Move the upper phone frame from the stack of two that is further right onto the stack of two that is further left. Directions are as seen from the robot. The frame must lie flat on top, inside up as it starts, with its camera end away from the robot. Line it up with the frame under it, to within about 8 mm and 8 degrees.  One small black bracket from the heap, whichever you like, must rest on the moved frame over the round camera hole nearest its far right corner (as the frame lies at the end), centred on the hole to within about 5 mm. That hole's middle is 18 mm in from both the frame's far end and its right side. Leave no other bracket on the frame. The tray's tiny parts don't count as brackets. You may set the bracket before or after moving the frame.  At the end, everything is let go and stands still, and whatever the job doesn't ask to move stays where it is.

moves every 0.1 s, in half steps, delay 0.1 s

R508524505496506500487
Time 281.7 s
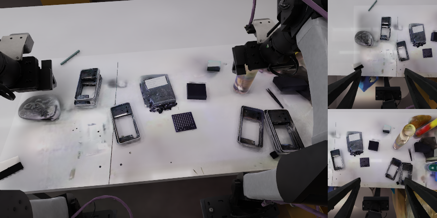C552 R556602362494589545599500514090 L420599344493588547599501514090

R515546508492512501487
R527582513486520503469
R536602520484528502476
R543620528482534502461
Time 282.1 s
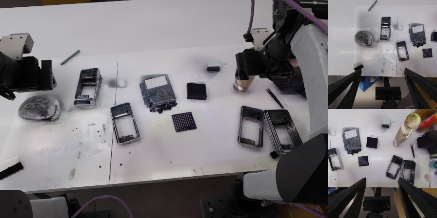C552 R558610362495592539600502509060 L420599344493588547599501514090

R547630533482536500473
R551630537484538500477
R553630537486540499490
R551630537486540499495
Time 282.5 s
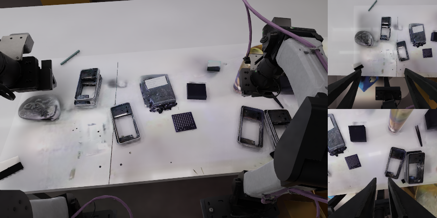C552 R564633365499597526600503492021 L420599344493588547599501514090

R547632535486540499500
R537620530492530499500
R530610523500520498500
R520582518504510496500
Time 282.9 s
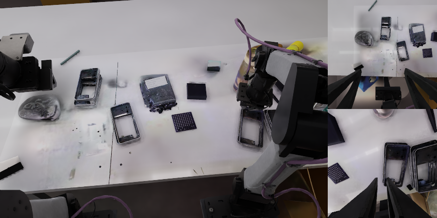C552 R570655368502599516597502476018 L420599344493588547599501514090

R514562517506506497500
R510532517506504497500
R509516511
R508506505
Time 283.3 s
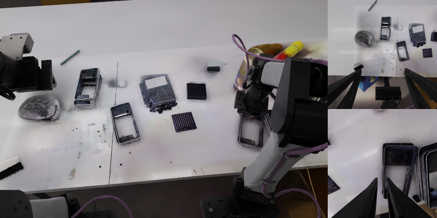C552 R571664370503598518597502474018 L420599344493588547599501514090

R506506499
R505508492
R505508490
R503508490
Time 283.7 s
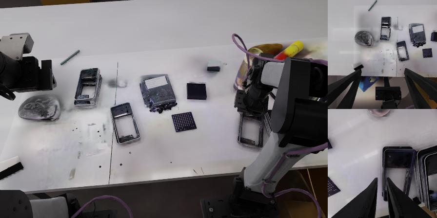C552 R571664371504598520596502474018 L420599344493588547599501514090

R503508492
R501506494
R501502494
R498500496
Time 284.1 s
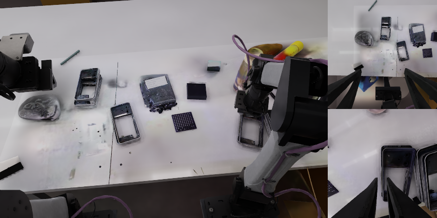C552 R572665371504598519596501473018 L420599344493588547599501514090

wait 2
R500512498
R502524496
R502526496500498500500
R504524504
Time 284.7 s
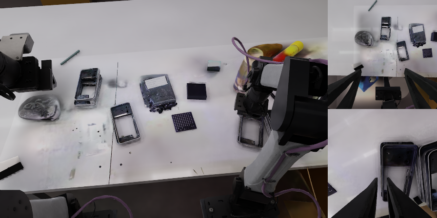C552 R572667369504599517596501472018 L420599344493588547599501514090

R505518513504496498500
R505516515506496499500
R505516511506496499500
R503516510504496498500
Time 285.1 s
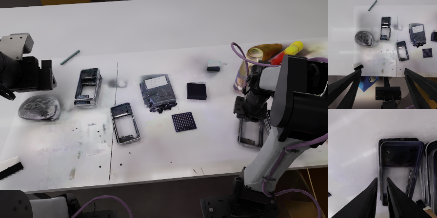C552 R572670368504599516596501472018 L420599344493588547599501514090

R503516512504496498500
R501512512504494498500
R501506510504494498500
R501502510504494498500
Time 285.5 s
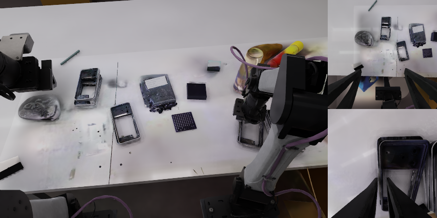C552 R572673368504599516596501471018 L420599344493588547599501514090

R501500510504496498500
R501500508
R501500508
R499500506
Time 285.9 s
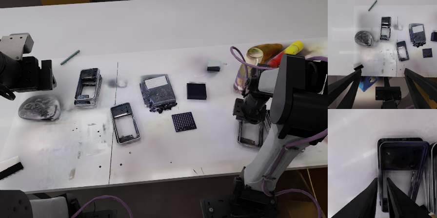C552 R573673369504598517596501472018 L420599344493588547599501514090

R500500504
hold
hold
hold
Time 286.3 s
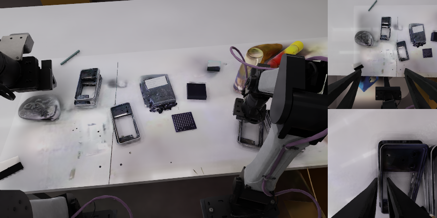C552 R573673369504598518596501473018 L420599344493588547599501514090

hold
R500500500500500502495
R500498500500500502495
R498498500500500502484
R500498500500500500486
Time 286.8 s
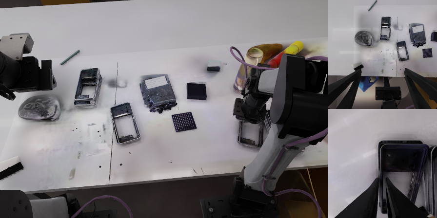C552 R573673369504598518596501473009 L420599344493588547599501514090

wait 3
R492496501
R485494505
R481492506
R477490510
R481490510
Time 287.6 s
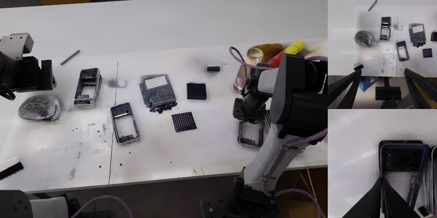C552 R572673369504598518596500474004 L420599344493588547599501514090

R487490509
R493482507
R493476507
R493460507
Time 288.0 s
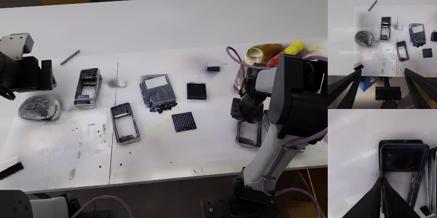C552 R571673369504598517597500474004 L420599344493588547599501514090

R495446510
R479428512506502501496
R461418512508502501496
R419434506506496501496
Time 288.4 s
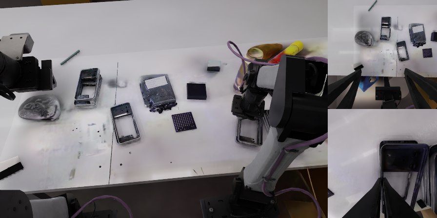C552 R570669369504599516596500474004 L420599344493588547599501514090

R390452497504494500496
R366474493502488500496
R360484492502486500496
R360488492504484498496
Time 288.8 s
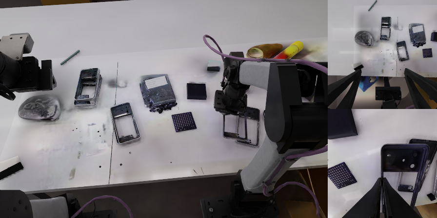C552 R550663369501598517599502485004 L420599344493588547599501514090

R362488497504484498496
R361490501504484498496
R361494507504484498496
R359496502504482498496
